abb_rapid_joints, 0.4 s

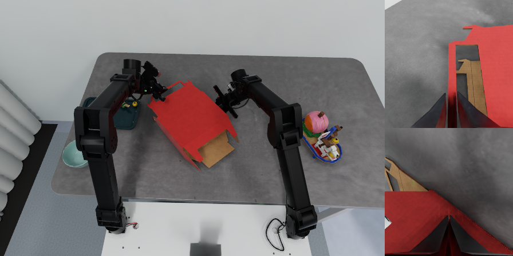R joints 18 145 123 -49 -41 56, 490 -30 29, 3 70 -71, -52 -60 -61, 0. L joints -4 117 93 -26 34 34, 520 177 126, 50 -58 -65, -76 -65 0, 9. Camera -137 34 872, 53 2 -85, 3 -100 -1
T_ROB_R: MoveAbsJ [17.6,144.7,123.4,-48.8,-41.3,56.3], vmax, fine, tool0;
T_ROB_R: g_MoveTo 0.0;
T_ROB_L: MoveAbsJ [-4.0,116.5,93.1,-25.8,33.8,33.8], vmax, fine, tool0;
T_ROB_L: g_MoveTo 9.1;

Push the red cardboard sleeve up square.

T_ROB_R: MoveAbsJ [17.7,144.7,123.3,-48.9,-41.4,56.2], vmax, fine, tool0;
T_ROB_L: MoveAbsJ [-4.3,116.7,93.5,-25.6,33.2,33.3], vmax, fine, tool0;
T_ROB_L: g_MoveTo 0.0;
